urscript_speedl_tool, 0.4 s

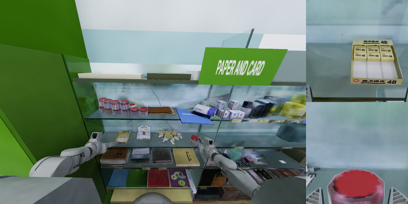R 421 627 649, -9 30 95, 100 1 9, 85. L -342 551 526, -1 57 82, 100 0 1, 119. Base. Camera 675, 1 35 94, 100 -2 0

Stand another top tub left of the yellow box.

speedl(in_tool([0.005, -0.004, 0.003, 0.00, 0.00, -0.02]), a=5) # right
rq_move(68) # right
speedl(in_tool([0.000, 0.000, 0.000, 0.00, 0.00, 0.00]), a=5) # left
rq_move(2) # left
set_base([0.000, 0.000, 0.000])
